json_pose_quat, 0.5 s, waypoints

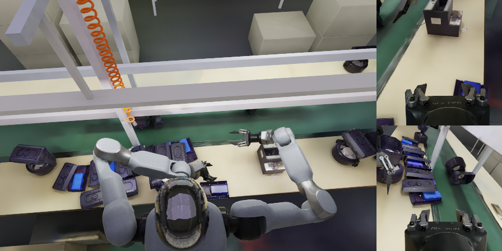R 482 -287 233, 33 80 -51, 93 -16 35, 56. L 318 -180 145, 21 -64 -73, -97 -25 -6, 75. Camera -105 -18 1390, 51 -2 -86, -7 -100 -2
{"right": {"position": [0.482, -0.287, 0.233], "rotation": [0.186, -0.607, -0.622, -0.459], "gripper": 0.056}, "left": {"position": [0.318, -0.180, 0.145], "rotation": [0.201, 0.731, -0.577, 0.304], "gripper": 0.075}}

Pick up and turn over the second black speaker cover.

{"right": {"position": [0.457, -0.181, 0.180], "rotation": [0.023, -0.418, -0.802, -0.426], "gripper": 0.057}, "left": {"position": [0.385, -0.112, 0.259], "rotation": [0.195, 0.781, -0.350, 0.478], "gripper": 0.076}}
